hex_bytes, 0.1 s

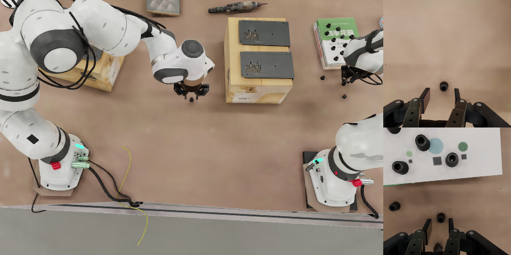R 684 1163 623, 0 100 -1, 100 0 -3, 32. L 11 1164 541, 1 100 0, 100 -1 -3, 44. Camera 1205, 1 94 33, 100 -1 0

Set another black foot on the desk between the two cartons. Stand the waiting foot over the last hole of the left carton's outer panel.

800800800800800800A078017FA802800800800810
